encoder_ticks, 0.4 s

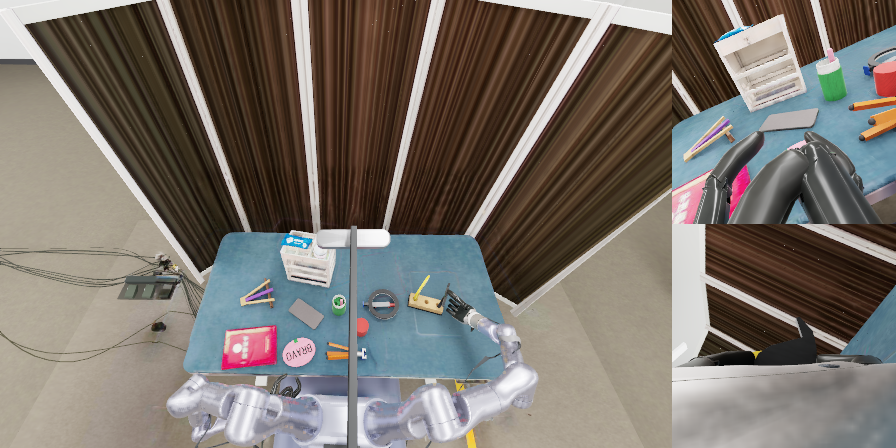R joints 16 -74 50 -47 -21 -35 59, 471 -446 152, 86 43 27, 39 -23 -89, 48, tips -16 93 121, -32 128 144, -31 74 86, -43 74 67, -58 71 57. L joints -12 -96 34 -57 135 97 144, 129 184 148, 98 -18 -5, -19 -91 -36, 31, tips 20 95 118, 44 118 142, 34 77 77, 47 83 63, 62 81 51. Camera -63 18 1289, 62 2 -79, 3 -100 0
2229,1202,2613,1515,1804,1650,2720,48,-16,93,121,-32,128,144,-31,74,86,-43,74,67,-58,71,57,1908,955,2431,1397,3586,3156,3682,31,20,95,118,44,118,142,34,77,77,47,83,63,62,81,51

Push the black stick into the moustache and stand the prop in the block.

2233,1196,2615,1522,1804,1647,2717,0,-16,93,121,-32,127,144,-31,74,86,-43,74,67,-58,71,57,1908,955,2431,1397,3586,3156,3682,36,20,95,118,44,117,142,34,77,77,47,83,63,62,81,51
